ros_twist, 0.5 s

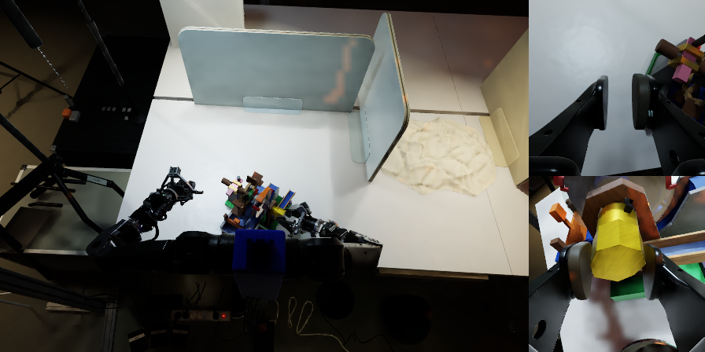R 266 -75 116, 40 88 -26, 80 -47 -37, 43. L 319 271 238, 67 -19 -72, -9 -98 17, 21. Camera -200 -13 1278, 48 1 -88, 4 -100 1

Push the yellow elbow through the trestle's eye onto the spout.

right_twist: {linear: {x: 0.007, y: 0.005, z: 0.006}, angular: {x: -0.05, y: 0.03, z: -0.04}}
right_gripper: {position: 0.028}
left_twist: {linear: {x: 0.000, y: 0.000, z: 0.000}, angular: {x: 0.00, y: 0.00, z: 0.00}}
left_gripper: {position: 0.022}
